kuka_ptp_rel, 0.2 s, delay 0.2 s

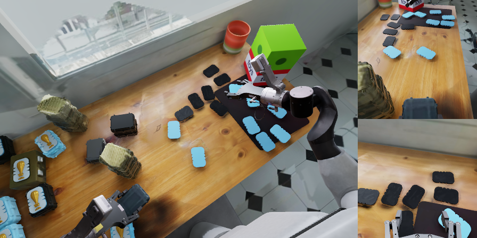R joints -11 31 17 -116 23 53 22, 465 -331 126, 79 22 -57, 25 -97 -2, 71. L joints 45 65 -26 -126 -31 19 -53, 273 190 123, 22 -73 -64, -96 -28 0, 62. Camera 181 80 772, 37 -21 -90, -48 -88 1

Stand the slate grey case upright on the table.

L: PTP_REL {A1 -13.29, A2 2.86, A3 17.67, A4 2.66, A5 -0.14, A6 -1.97, A7 4.58}
L: GRIP(42.5)
